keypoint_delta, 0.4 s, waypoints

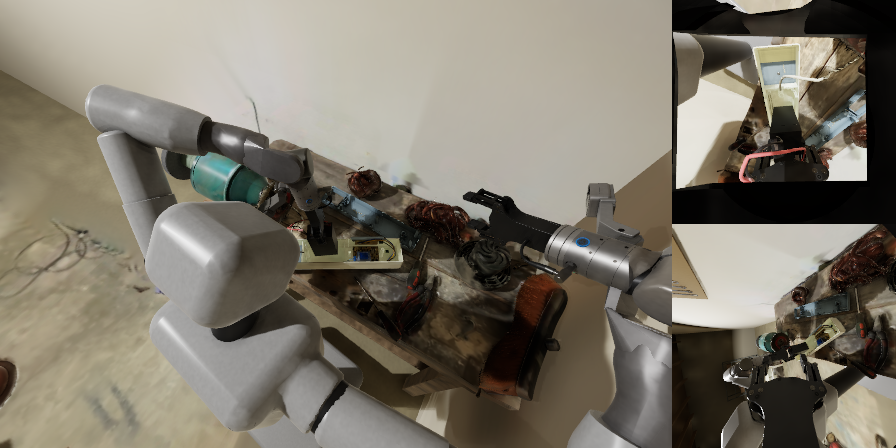R 252 393 304, -46 47 76, 38 87 -31, 58. L -38 620 403, 19 98 0, 0 0 100, 47. Camera 791, 0 82 57, 100 0 0

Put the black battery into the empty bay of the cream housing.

R500500500498496501502504499 L516514499485503454485502544
